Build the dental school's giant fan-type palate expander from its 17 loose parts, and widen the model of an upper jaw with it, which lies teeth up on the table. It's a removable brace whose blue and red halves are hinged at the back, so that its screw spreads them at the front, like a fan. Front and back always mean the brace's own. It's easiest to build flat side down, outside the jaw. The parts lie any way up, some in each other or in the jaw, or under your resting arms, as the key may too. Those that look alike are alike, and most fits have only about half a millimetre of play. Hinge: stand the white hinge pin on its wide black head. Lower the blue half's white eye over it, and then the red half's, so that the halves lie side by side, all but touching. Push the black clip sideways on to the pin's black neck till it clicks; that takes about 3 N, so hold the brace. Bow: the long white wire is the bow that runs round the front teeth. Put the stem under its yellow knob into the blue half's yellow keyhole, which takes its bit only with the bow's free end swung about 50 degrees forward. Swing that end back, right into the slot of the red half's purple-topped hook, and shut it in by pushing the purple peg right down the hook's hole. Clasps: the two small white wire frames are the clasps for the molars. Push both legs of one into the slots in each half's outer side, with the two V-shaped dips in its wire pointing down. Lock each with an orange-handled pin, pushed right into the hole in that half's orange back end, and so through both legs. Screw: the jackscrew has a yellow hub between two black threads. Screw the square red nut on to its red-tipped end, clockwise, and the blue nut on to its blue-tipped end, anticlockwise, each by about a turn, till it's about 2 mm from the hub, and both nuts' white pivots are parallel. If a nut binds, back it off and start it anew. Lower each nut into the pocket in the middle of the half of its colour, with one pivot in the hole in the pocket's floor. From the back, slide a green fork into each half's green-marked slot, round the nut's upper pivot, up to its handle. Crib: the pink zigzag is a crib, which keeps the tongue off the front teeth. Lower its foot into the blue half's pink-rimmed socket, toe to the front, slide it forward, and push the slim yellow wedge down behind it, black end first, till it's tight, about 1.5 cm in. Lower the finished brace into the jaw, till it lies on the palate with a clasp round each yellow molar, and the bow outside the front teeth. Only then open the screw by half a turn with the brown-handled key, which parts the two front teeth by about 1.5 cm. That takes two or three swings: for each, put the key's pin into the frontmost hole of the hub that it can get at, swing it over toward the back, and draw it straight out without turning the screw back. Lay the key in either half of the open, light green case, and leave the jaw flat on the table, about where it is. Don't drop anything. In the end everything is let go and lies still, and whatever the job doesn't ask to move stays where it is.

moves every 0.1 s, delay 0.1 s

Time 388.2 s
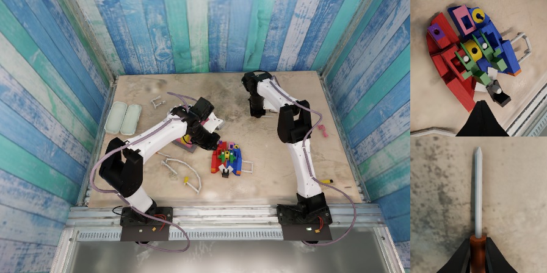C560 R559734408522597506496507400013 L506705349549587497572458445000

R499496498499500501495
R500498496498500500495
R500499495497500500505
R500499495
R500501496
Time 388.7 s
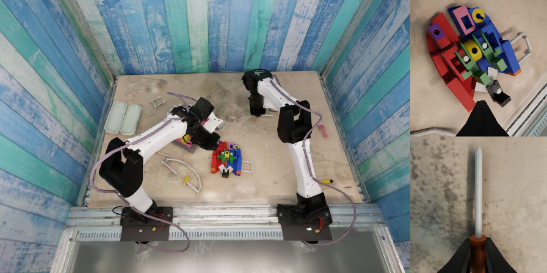C560 R559732409521598507496508400012 L506705349549587497572458445000

R501504496
R501504497
R501503498
R501503498
R501503499
R501503499
R501503499
R501503499
R500503499
R500503499
R501503499
R501503499
R499495497
R498486495
R492476487502496500500 L502499498504503497540
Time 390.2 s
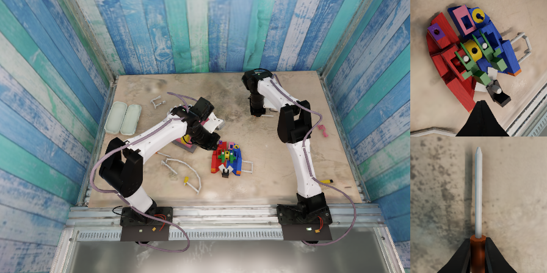C560 R559732407521598504496505400012 L506705349549587497572458445000

R486466481505492501500 L505497496508506495540
R485464484507492502500 L505497496508506494540
R475458489512488504500 L504496493512509492522
R470461491515484504500 L504493491515511490513
R471469487513483504500 L505492490516511489500
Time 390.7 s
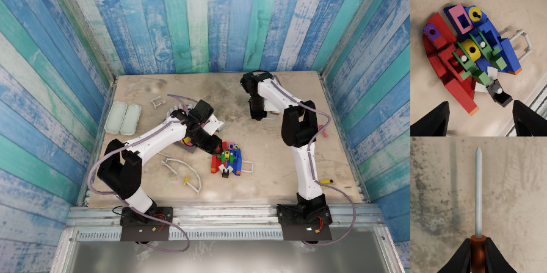C560 R556724396521598505504504400012 L506706347551586499568459439059

R469470486514482504500 L506491489517512488500
R468470487515481505500 L506492488517513488500
R471473489514483504500 L506494489516512488500
R471472488515482505500 L506494488517512488500
R471473486515482505500 L507494488517512487500
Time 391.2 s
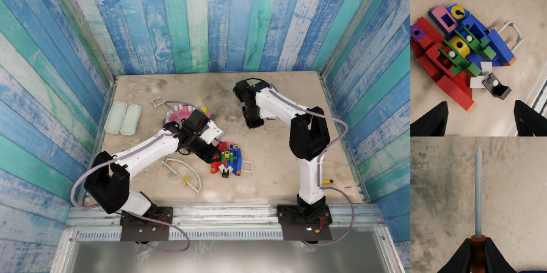C560 R547718384516598514524510404012 L505706341557582505557464426059

R475475486514483505500 L507493488516512487500
R474474485514483505500 L506493488517512487500
R474475483515482506500 L506494488518513486500
R476478484514483505500 L506494488517512487500
R476478482514482506500 L507494487518512487500
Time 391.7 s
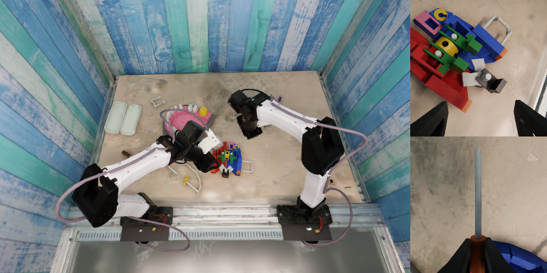C560 R540714369510597522543516411012 L504708335565576509546472416059

R475478481515482507500 L507494487519513486500
R478480484514484506500 L506495488517512487500
R477481481514483507500 L505496488518511487500
R477482480514483507500 L506496487519512486500
R480485483514485507500 L506496487518511487500
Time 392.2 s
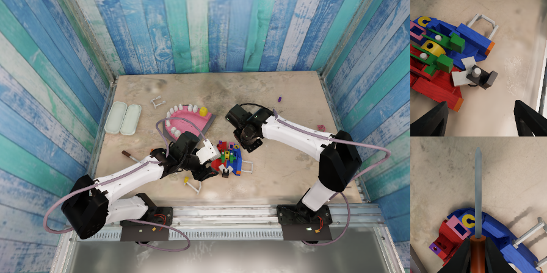C560 R535712355501596528560522423012 L504711329572569513533482407059

R479484481514484508500 L505496487518511486500
R478485480515483509500 L504497487518511486500
R480486484514485509500 L503497488516510487500
R479488482514484510500 L503498489513508489500
R479489480514483511500 L503498489511507491500
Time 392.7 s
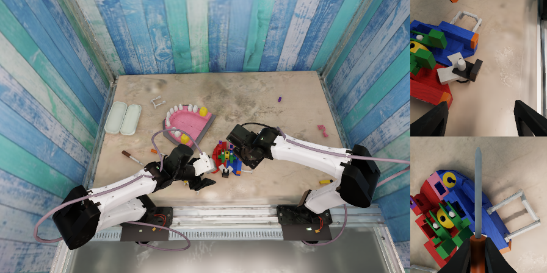C560 R532712342490594533573529438012 L502715324578562514523493403059

R480490483513485510500 L503498490509506492500
R479490481513484511500 L503496494507505493500
R478491480514484512500 L504494499506503493500
R480492483513486511500 L504493500506503494500
R479492481512485513500 L504493499505503494500
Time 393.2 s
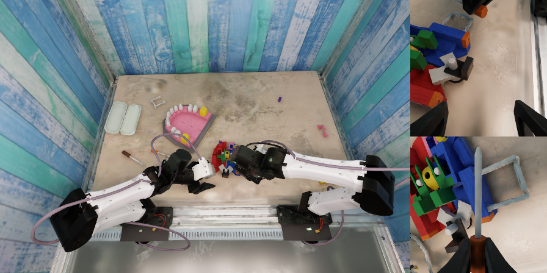C560 R531715326478591534584536458012 L502716321579560514520496402059

R478493480513484515500 L503494499505503494500
R479493483511486514500 L503494499505503494500
R479492484511487514500 L503494499504502495500
R478491488510489514500 L504493500503502496500
R479494486509489513500 L503495501502501497500
